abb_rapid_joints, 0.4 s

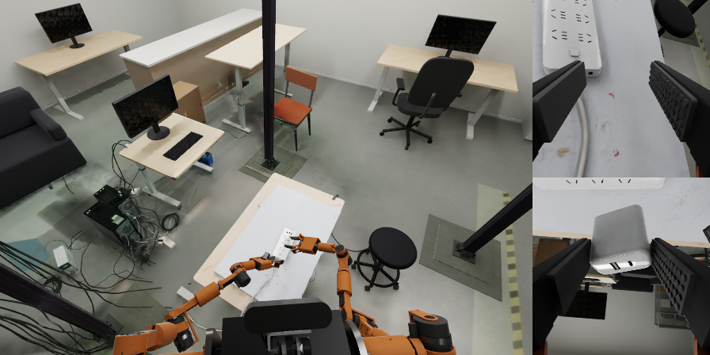R joints 123 -98 -62 -51 34 67 86, 616 -124 166, 49 65 -58, -83 55 -8, 49. L joints -106 -91 150 -72 -18 33 -24, 532 -53 129, 38 -65 -66, -59 -72 37, 52. Camera -81 43 1457, 68 -4 -73, -7 -100 -1
T_ROB_R: MoveAbsJ [122.7,-98.2,-61.7,-50.5,34.4,66.5,86.4], vmax, fine, tool0;
T_ROB_R: g_MoveTo 48.7;
T_ROB_L: MoveAbsJ [-106.2,-90.9,149.6,-72.1,-18.1,32.7,-23.6], vmax, fine, tool0;
T_ROB_L: g_MoveTo 52.4;

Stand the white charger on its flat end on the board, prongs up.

T_ROB_R: MoveAbsJ [108.8,-94.4,-58.9,-52.6,67.6,79.2,47.3], vmax, fine, tool0;
T_ROB_R: g_MoveTo 6.2;
T_ROB_L: MoveAbsJ [-108.0,-84.5,143.1,-80.8,-63.6,41.3,-19.2], vmax, fine, tool0;
T_ROB_L: g_MoveTo 72.6;
